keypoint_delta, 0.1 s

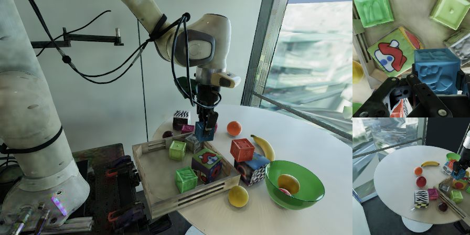R 104 325 518, -1 100 -3, -19 3 98, 49. Camera 480, 1 48 88, 100 -2 0

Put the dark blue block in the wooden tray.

R397495463501501546507498465
